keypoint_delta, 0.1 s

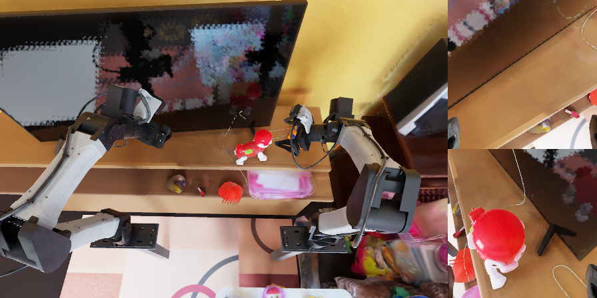R 208 704 441, -79 51 34, 40 2 91, 98. L -205 652 421, 28 81 52, 87 1 -49, 98. Camera 1015, 1 88 47, 100 -1 0

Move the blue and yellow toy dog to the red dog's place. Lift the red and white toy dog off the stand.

R516489489497492521506493507 L526523499515492481532497507
